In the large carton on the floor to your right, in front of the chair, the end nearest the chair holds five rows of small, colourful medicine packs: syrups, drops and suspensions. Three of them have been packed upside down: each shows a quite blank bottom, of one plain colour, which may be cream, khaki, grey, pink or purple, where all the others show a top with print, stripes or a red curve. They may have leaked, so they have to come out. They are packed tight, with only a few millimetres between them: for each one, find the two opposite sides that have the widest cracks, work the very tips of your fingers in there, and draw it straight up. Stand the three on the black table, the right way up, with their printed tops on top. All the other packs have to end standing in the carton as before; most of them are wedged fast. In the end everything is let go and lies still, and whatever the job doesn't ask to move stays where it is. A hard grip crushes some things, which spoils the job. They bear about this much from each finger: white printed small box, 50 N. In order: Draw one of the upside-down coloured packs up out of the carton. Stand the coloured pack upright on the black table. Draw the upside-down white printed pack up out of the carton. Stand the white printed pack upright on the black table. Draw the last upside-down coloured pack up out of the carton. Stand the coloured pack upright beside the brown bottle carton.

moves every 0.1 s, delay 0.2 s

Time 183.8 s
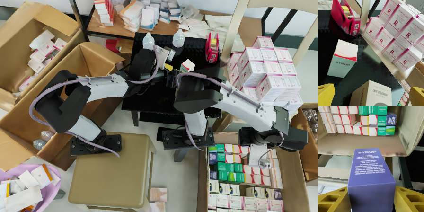C566 R592702310518597515402517506042 L524689372583539540555450433081

R502459526509492489500 L499498507493499494500
R506466521507492489500 L500500505494500495500
R505468525508491489500 L500499505494500495500
R500469530510489490500 L499500506494500496500
R498464535511488489500 L499499507493500495500
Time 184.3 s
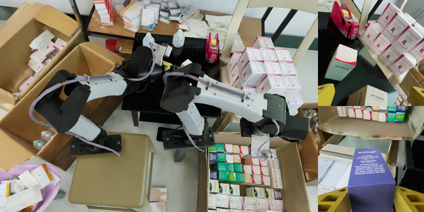C566 R590691316525594522403525504042 L523686374585535540553444436081

R502470528509490490500 L500500506495500496500
R501473531510488491500 L500499506494500495500
R498474535512487492500 L499500506493500495500
R496472538513486491500 L498500507493500495500
R494470540514485490500 L498499508492500494500
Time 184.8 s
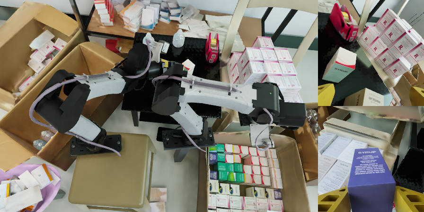C566 R587681326531589534406534495042 L522684376586532539550438440081

R491470542516484491500 L498498508492500493500
R491473538515486493500 L498499507492500494500
R488472538515485494500 L497500507491501494500
R485471539516483494500 L496499507491501494500
R486473535515485495500 L497499507492501495500
